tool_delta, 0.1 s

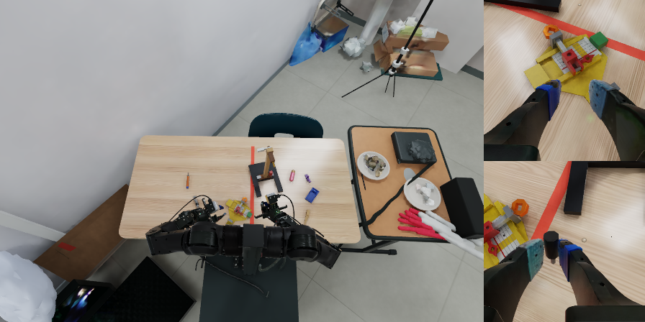R 100 1244 405, -39 65 66, 91 17 37, 12. L -91 1243 370, 79 51 34, 40 0 -92, 25. Camera 1328, 0 89 46, 100 0 0

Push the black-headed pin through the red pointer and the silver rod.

R508449516513526483488 L499499499499501501498
